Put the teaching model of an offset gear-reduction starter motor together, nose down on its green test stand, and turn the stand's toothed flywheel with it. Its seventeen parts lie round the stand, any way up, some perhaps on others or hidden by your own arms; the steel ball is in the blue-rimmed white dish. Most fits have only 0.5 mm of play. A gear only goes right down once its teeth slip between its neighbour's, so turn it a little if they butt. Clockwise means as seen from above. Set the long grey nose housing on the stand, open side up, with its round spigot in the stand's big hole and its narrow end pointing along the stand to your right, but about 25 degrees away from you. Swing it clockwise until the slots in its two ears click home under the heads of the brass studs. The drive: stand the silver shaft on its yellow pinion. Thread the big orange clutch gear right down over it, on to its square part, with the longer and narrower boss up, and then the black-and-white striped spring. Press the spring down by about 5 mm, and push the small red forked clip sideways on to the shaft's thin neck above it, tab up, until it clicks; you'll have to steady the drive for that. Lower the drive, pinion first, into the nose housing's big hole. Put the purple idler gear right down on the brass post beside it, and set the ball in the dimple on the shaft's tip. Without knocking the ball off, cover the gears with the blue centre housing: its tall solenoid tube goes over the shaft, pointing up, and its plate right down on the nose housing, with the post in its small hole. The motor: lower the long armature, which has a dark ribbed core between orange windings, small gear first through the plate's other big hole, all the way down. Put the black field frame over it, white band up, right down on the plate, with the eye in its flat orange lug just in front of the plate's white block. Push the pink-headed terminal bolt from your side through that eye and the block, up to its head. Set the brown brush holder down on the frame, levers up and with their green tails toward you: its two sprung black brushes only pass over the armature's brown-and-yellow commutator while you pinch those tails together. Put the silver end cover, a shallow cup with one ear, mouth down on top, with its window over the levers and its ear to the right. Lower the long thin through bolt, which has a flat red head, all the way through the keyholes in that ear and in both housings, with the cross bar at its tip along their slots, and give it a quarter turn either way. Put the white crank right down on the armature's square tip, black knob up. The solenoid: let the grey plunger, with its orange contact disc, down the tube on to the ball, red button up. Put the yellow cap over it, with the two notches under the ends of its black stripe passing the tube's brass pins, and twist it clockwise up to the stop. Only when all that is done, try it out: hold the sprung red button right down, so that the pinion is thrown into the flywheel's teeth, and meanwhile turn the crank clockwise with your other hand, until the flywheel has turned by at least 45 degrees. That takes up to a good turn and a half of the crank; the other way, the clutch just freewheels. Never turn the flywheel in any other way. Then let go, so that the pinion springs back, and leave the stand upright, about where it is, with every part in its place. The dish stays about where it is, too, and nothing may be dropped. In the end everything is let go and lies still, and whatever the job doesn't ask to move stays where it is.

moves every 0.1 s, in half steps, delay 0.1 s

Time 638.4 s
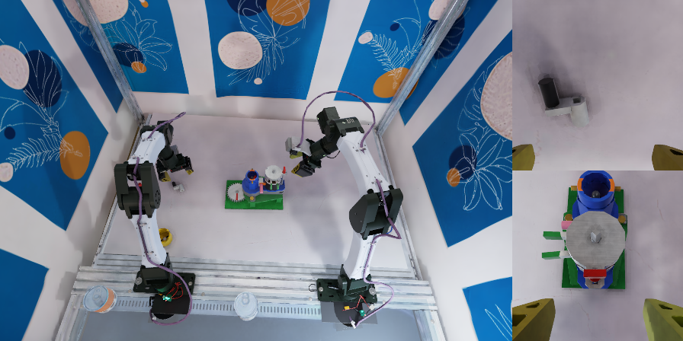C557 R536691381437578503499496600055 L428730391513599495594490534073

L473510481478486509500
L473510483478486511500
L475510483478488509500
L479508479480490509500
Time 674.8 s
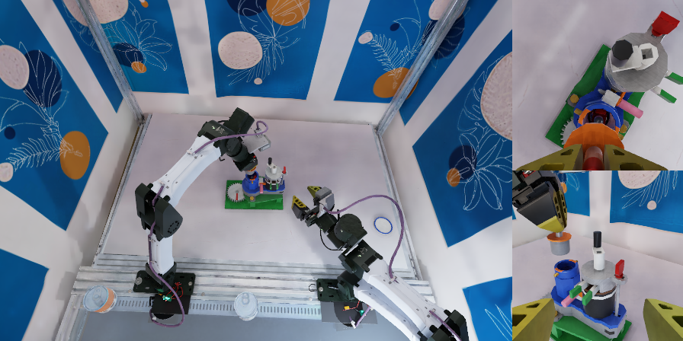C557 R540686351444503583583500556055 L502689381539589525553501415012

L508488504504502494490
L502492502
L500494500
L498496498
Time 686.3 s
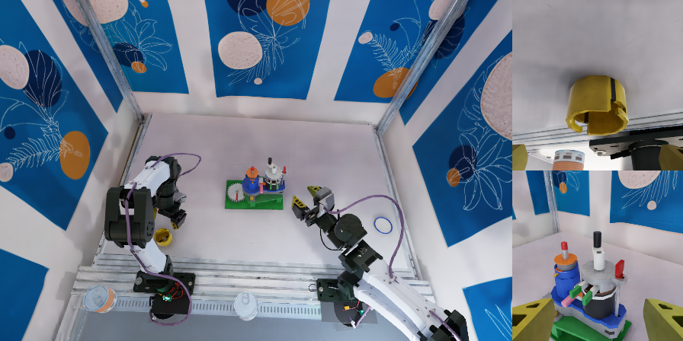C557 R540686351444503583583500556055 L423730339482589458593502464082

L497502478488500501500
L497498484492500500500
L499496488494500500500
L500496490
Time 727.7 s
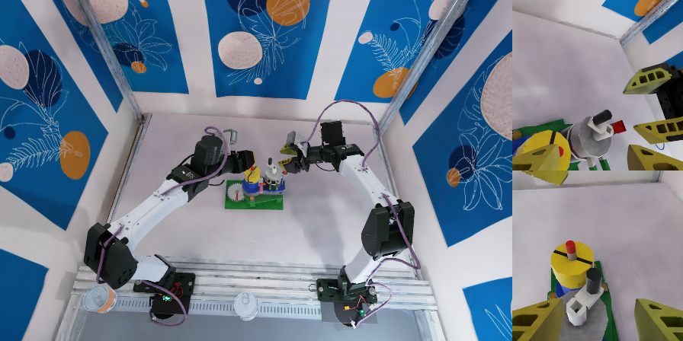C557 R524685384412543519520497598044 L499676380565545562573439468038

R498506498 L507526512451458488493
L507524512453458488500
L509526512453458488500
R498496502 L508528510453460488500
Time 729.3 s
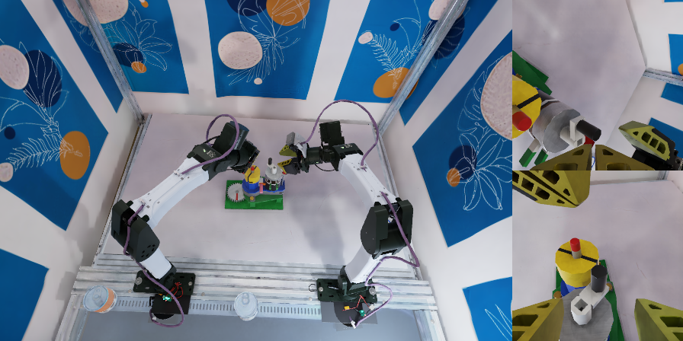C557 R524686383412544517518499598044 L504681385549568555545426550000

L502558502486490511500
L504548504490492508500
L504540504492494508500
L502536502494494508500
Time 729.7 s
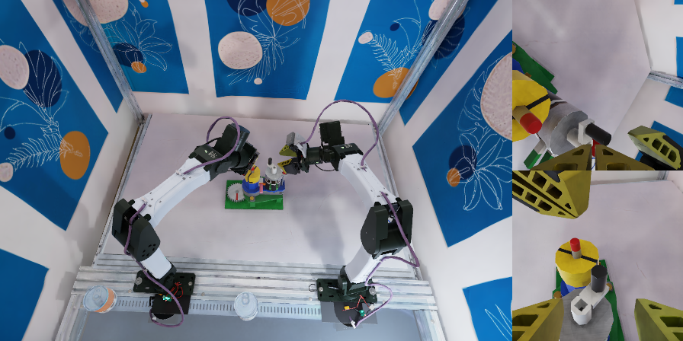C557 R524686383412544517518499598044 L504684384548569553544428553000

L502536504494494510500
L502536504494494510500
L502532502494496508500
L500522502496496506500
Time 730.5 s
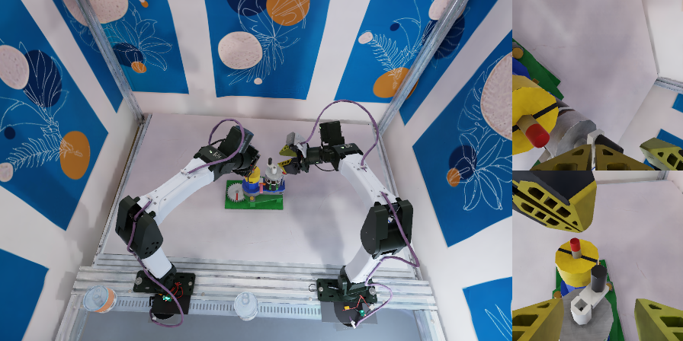C557 R524686383412544517518499598044 L504688385544572553545431556000

L498504498
L500504498
L500504498
L500504498
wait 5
R482510503 L498508500
R462518504 L496516502
R452526506 L498522504
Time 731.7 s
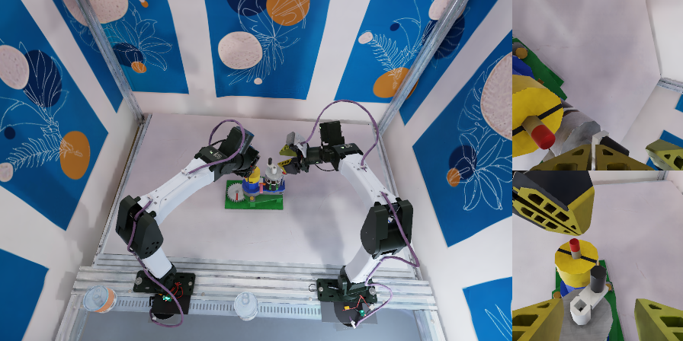C557 R524686384411543518519498598044 L504691384543574552547433558000

R446536504 L500514508
R452542504 L505508512508500494500
R458544504 L507504514510500494500
R472536503 L505504514508500494500
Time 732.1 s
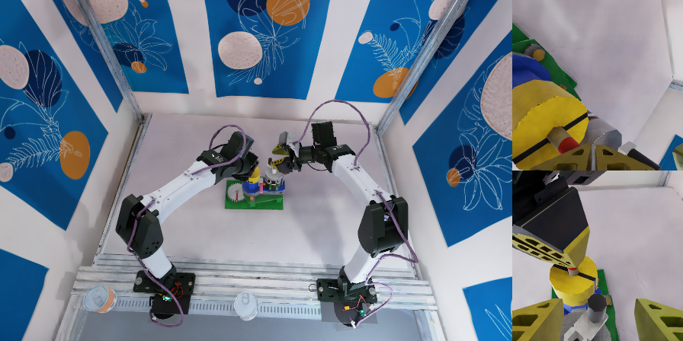C557 R517687385411542517518498598044 L503695384542575551547434559000

R482532501 L502508510506500496500
R490528498 L498516506
R490528496 L494524502500500500500
R490530494 L490530494496500504500
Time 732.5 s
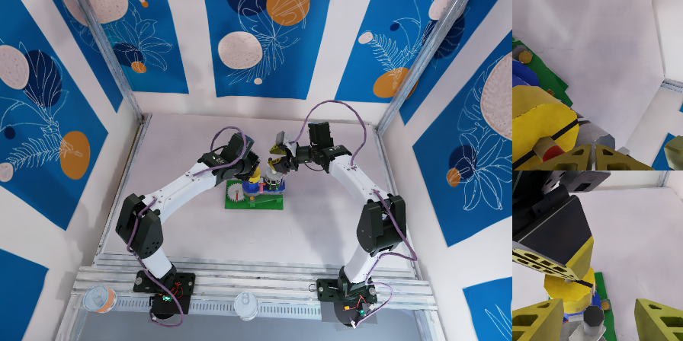C557 R516688386411542518519497598044 L505696386544572554545430556000

R492530494 L486536491490500508500
R492526494 L481542487488500511500
R496516498 L481548485486500511500
R498506500 L479552483485500513500
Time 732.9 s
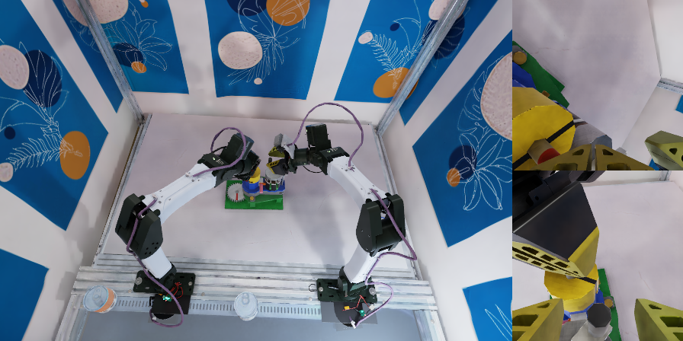C557 R515691385412543517519499598044 L505696386545571555544429555000

L477558481483500515500
L477556481483500515500
L477556481483500515500
L477556481483500515500
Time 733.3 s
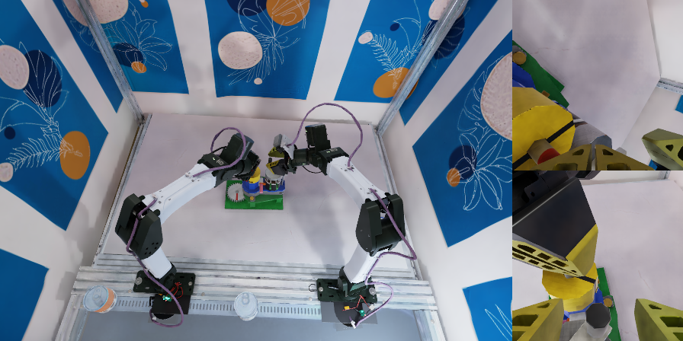C557 R515692385412544518519499598044 L505696386545570555544429555000

L477556481483500515500
L479556483483500515500
L479554483485500513500
L479554483485500513500
L479556481483500515500
L477556481483500515500
R500500498500500502465 L477556481483500515500
R500500498500498502465 L479556483483500515500
R500498498500498502482 L479556483483500515500
R500496498 L479554483485500515500
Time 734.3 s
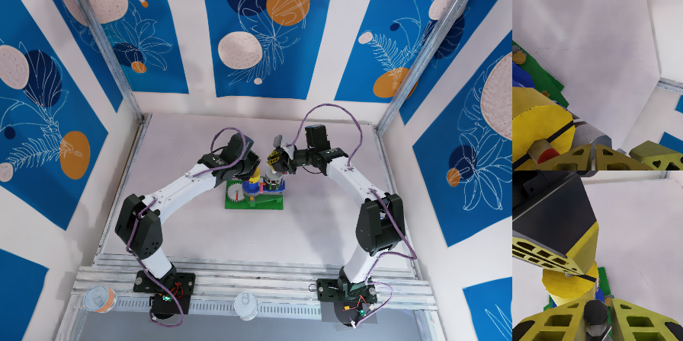C557 R515692385412544518519499598012 L505696386545570555544429555000

R500496498 L479554483483500515500
R500496498 L479554483483500515500
R500496500500500500504 L479554483483500515500
R500496500 L479554483483500515500
R500496498 L479556483483500515500
R500496500 L479554483483500515500
R500496500 L479554483485500515500
R500496500 L479554483483500515500
R500496500 L479556483483500515500
R500496500 L479554483483500515500
R500496500 L479554483483500515500
R500496500 L479554483483500515500
R500496500 L479554483483500515500
R500496500 L479554483483500515500
L479554483483500513500
L479554483485500515500
L479554483483500515500
L479556481483500515500
L479554481483500515500
R514522505496504494500 L479554483483500515500
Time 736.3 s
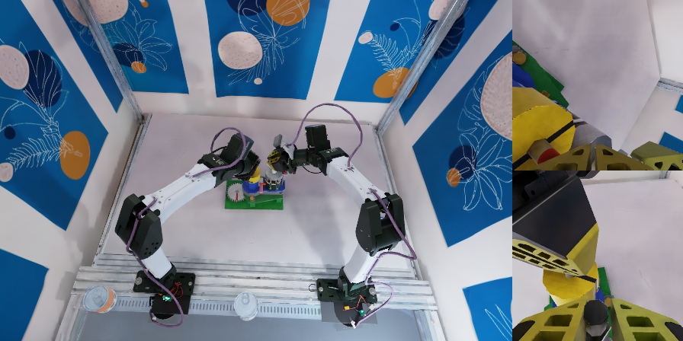C557 R515692385412544518519499598012 L505696386545570555544429555000

R529544513491510486500 L479554483483500515500
R541550518489512484500 L479554483485500513500
R549556524489514482500 L479554483483500513500
R559556525489516482500 L479556483483500515500
R565558519487516483500 L477556481483500515500
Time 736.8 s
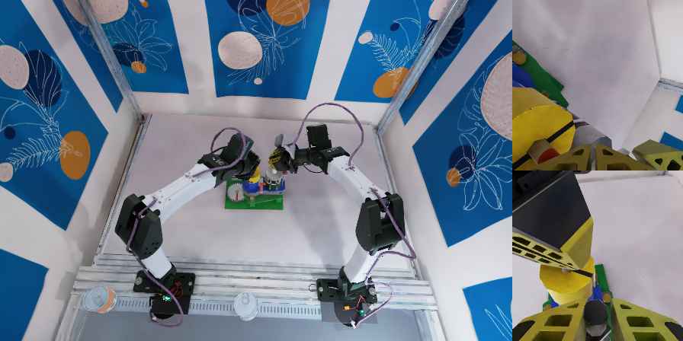C557 R517692386412545518520500598012 L505696386545570555544429555000

R560556503485510485500 L479554481483500515500
R554556492483508485500 L479554483483500515500
R547554478481504487500 L479556483483500515500
R541552468479504487500 L479554483483500513500
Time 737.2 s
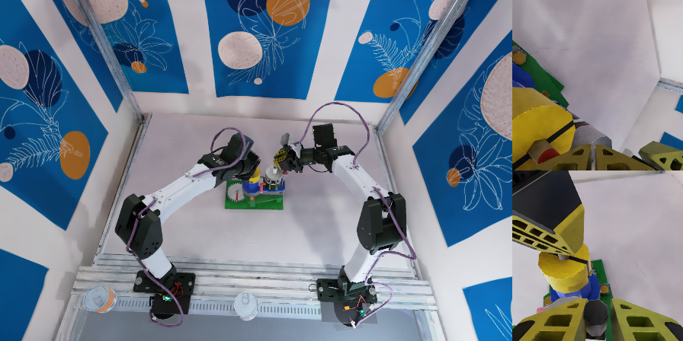C557 R521692386412544517521502598012 L505696386545570555544429555000

R536552456477502487500 L479554481483500515500
R532550447477500487500 L479554481483500515500
R527548439475500489500 L479554483483500515500
R521546431472498493500 L479554483483500515500
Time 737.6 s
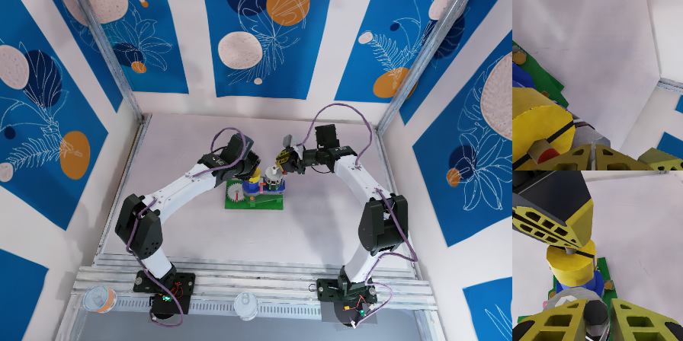C557 R523692384411544516519502598012 L505696386545570555544429555000

R513544425470496495500 L479554483483500515500
R505542424470494495500 L479554483485500515500
R499540424472494497500 L479554483483500515500
R491538426472494497500 L479556481483500515500
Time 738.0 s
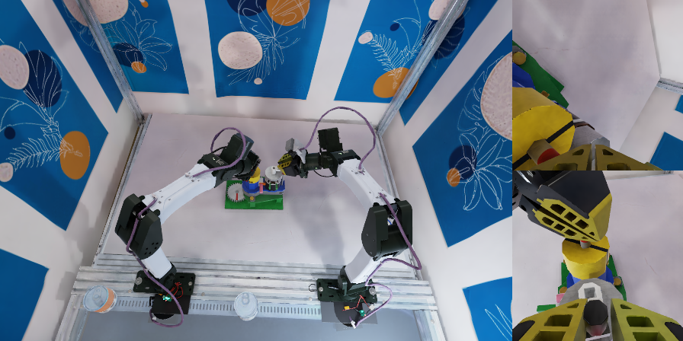C557 R524692379411543514517503598012 L505696386545570555544429555000

R483536431476494497500 L479556481483500515500
R481534441478496495500 L479554483483500515500
R482534451480498495500 L479556483483500515500
R480532453482500495500 L479554481483500515500
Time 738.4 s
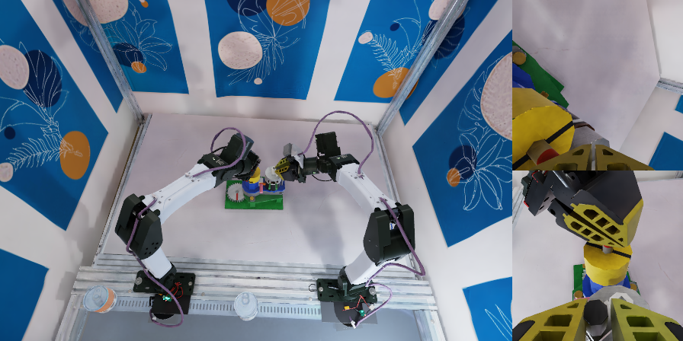C557 R521692375410542511514502599012 L505696386545570555544429555000

R476530459484500495500 L479554481483500515500
R474528465486502495500 L479554481483500515500
R473528473488502495500 L479554481483500515500
R475526481490504494500 L479554481483500515500
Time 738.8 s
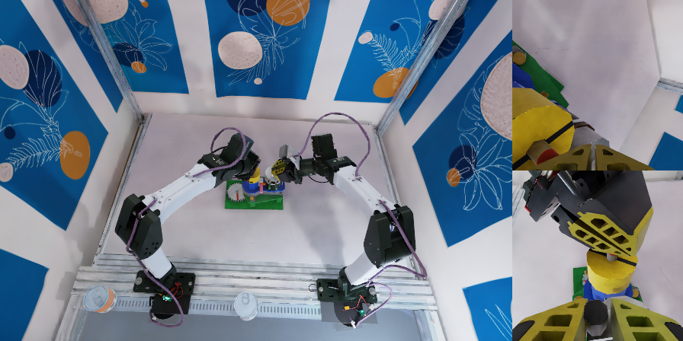C557 R518692374410542513514500599012 L505696386545570555544429555000

R478526491492506494500 L479554481483500513500
R478528497494506494500 L479554483483500513500
R480528509496508494500 L479554483483500515500
R483528519498510494500 L479556481483500515500
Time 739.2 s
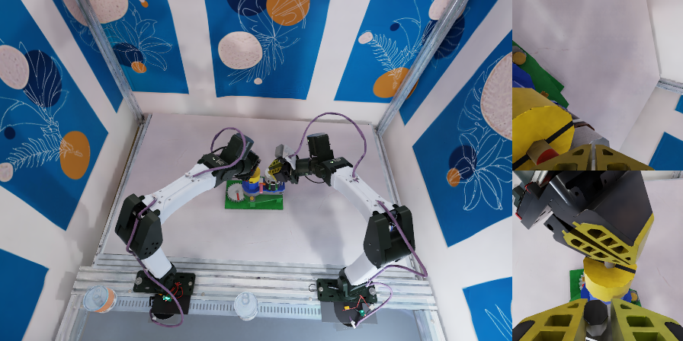C557 R515692375411544515517499599012 L505696386545570555544429555000

R487528533500512492500 L479554483483500515500
R490530543502512492500 L479556481483500515500
R498530552504516490500 L479554481483500513500
R507532560503518488500 L479556481483500515500
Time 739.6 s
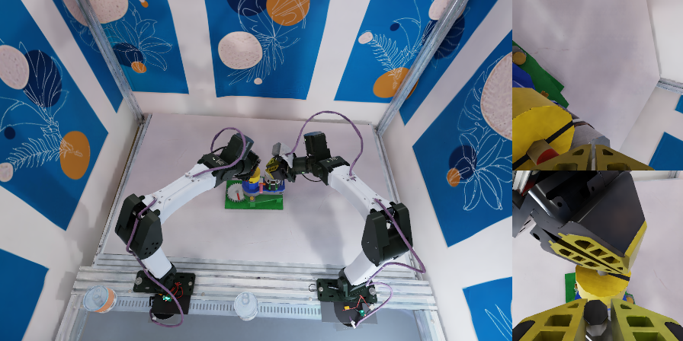C557 R513692378412544517518499598012 L505696386545570555544429555000

R517534561503520486500 L479554481483500515500
R523536567505520486500 L479554481483500515500
R533540563503522484500 L479554481483500515500
R539542560501520484500 L479554483483500515500
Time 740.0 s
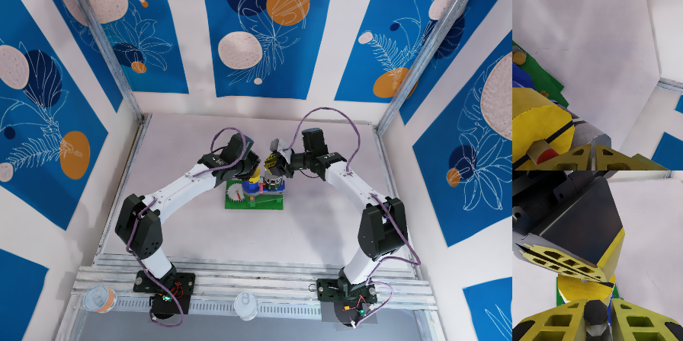C557 R512692381412544518520499598012 L505696386545570555544429555000

R547544558499520484500 L479554483483500515500
R553548554497520482500 L479554481483500513500
R556550543497516482500 L479554483483500513500
R556552535495514482500 L481546485487500513500
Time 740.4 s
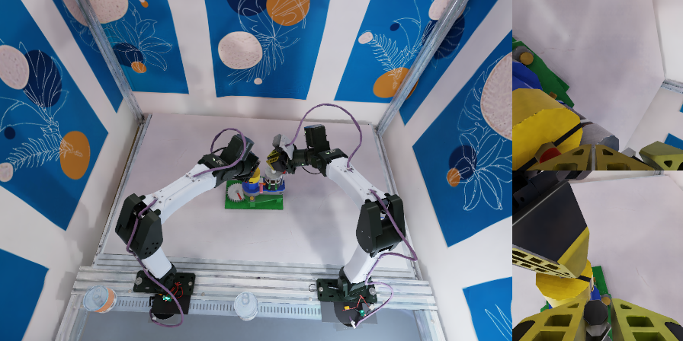C557 R515692386413545521523500597012 L504698385544572553545431556000

R555554526493512482500 L485536489488500509500
R557556519491510484500 L485536489488500509500
R554556510489508484500 L485534489488500509500
R552556502485506485500 L485536489488500509500
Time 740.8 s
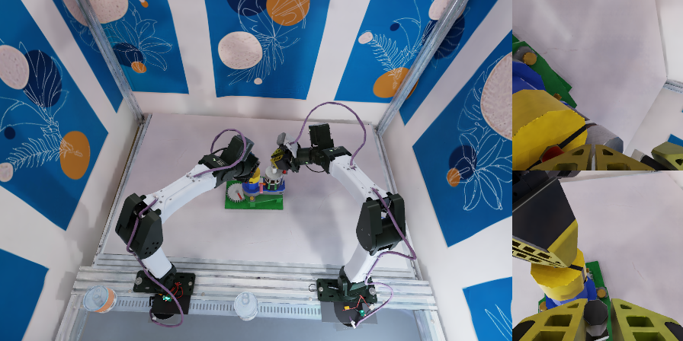C557 R518692387413545520523501597012 L504698385544573553546431556000

R548556492485504487500 L485536489488500509500
R545556482483504487500 L485536489488500509500
R541554472481502489500 L485536487488500509500
R538554462477502489500 L485536487488500509500
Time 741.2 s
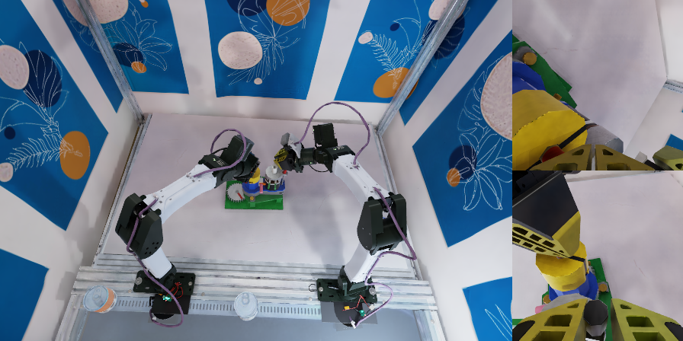C557 R521692386412544518521502598012 L504698385544573553546431556000

R534552452475500489500 L485536489488500509500
R529550441474500491500 L485536489488500509500
R523548433474498491500 L485536489488500511500
R517546427472498493500 L485536489488500511500
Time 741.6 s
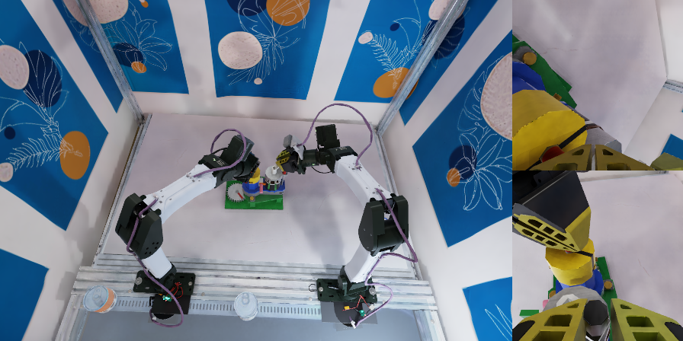C557 R523692383412544516519501598012 L504698385544573553546431556000

R509544426470496495500 L485536489488500509500
R503542424470494497500 L483536489488500509500
R495540424470494497500 L483536489488500511500
R487536427472492497500 L485536487488500511500
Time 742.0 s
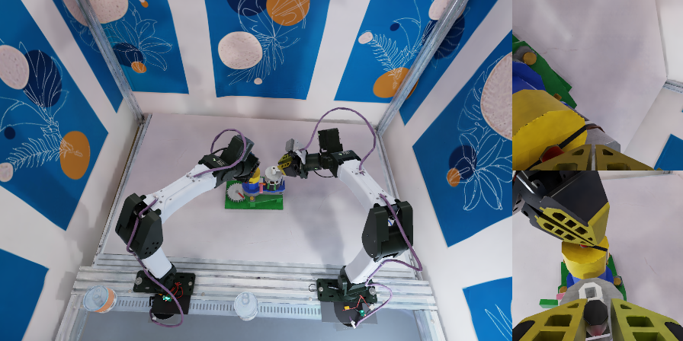C557 R524692379411543515518502598012 L504698385544573553546431556000

R479536431474492497500 L485536487488500509500
R477534437478494497500 L483536489488500509500
R480534455484500495500 L485534489488500509500
R483532471490504492500 L487534487488500509500
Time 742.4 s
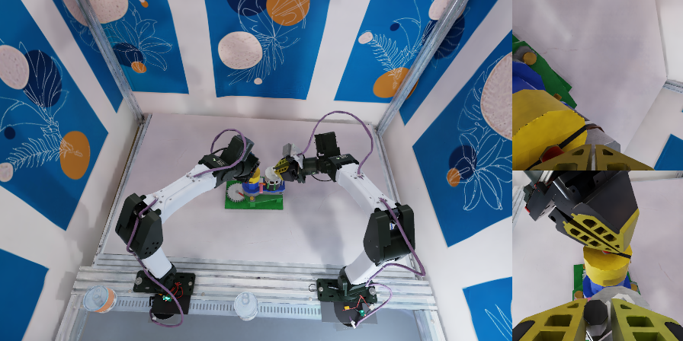C557 R521692375410542511513502599012 L504698385544573553546431556000

R485532485492510490500 L487534487488500509500
R490534494494512490500 L487534487488500509500
R496534500494512490500 L487534487488500509500
R500536504493514488500 L487534487488500509500
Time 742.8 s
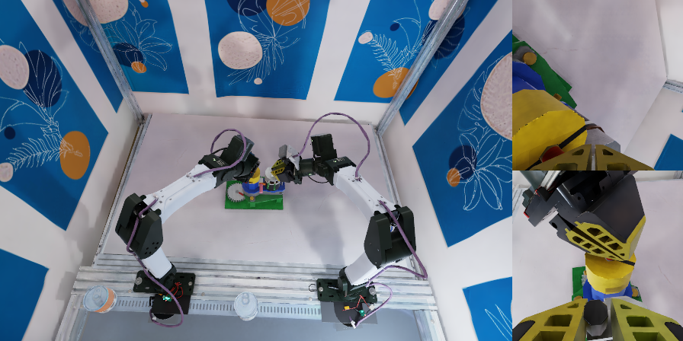C557 R518692374411543513515500599012 L504698385544573553546431556000

R504536510495514488500 L487534487488500509500
R507536514497516488500 L487534487488500509500
R509538520497516486500 L487534487488500509500
R509538522499518486500 L485534487488500509500
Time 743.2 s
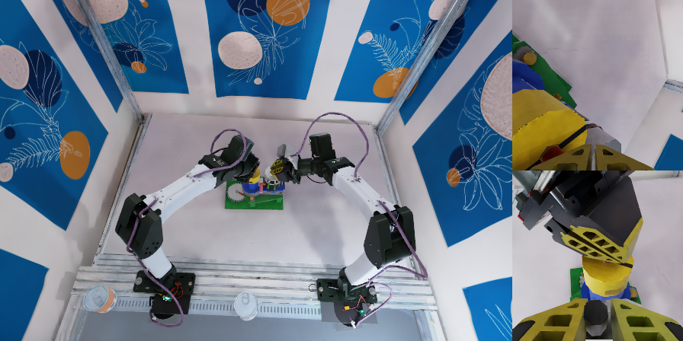C557 R517692375411543515517501599012 L504698385544573553546431556000

R509538520499516488500 L485534487488500509500
R509536518499514488500 L487536487488500509500
R511536516497514488500 L487534487488500509500
R511536516499512488500 L487534487488500509500
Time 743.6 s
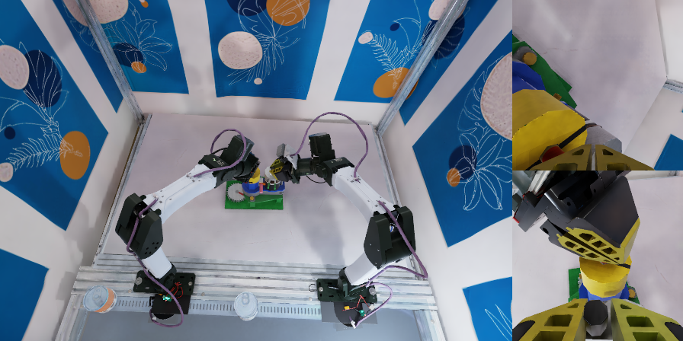C557 R517692375412544516518500598012 L504698385544573553546431556000

R511536516499512488500 L487534487488500509500
R511536516499512488500 L487534487488500509500
R511536514497512488500 L485534487488500509500
R513536513498512490500 L485534487488500509500
R513536511498512490500 L487534487488500509500
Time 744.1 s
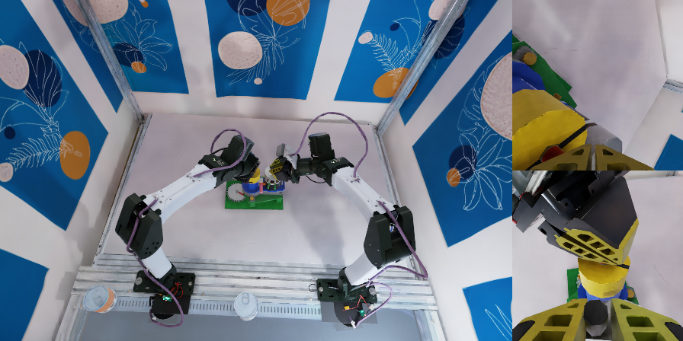C557 R517692376412544517519500598012 L504698385544573553546431556000

R513536511498510490500 L487534487488500509500
R513536511497510488500 L487534487488500509500
R515536511497510488500 L487534487488500509500
R515536511497510488500 L487534487488500509500
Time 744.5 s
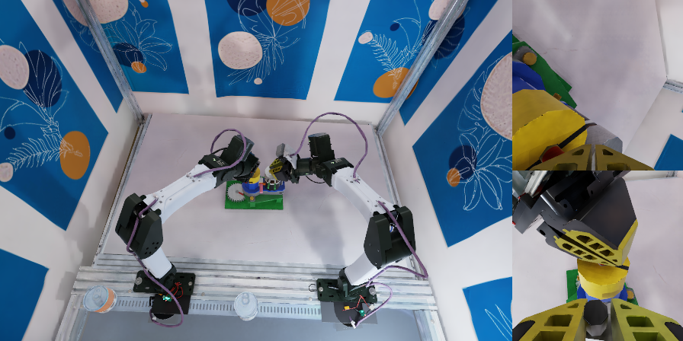C557 R516692376412543517519500598012 L504698385544573553546431556000

R508518506498504494527 L492522490492500506500
R502500500500500498527 L494510494496500502500
R500498496500498500517 L498498496498502500500
R498494494 L500486498500502498500
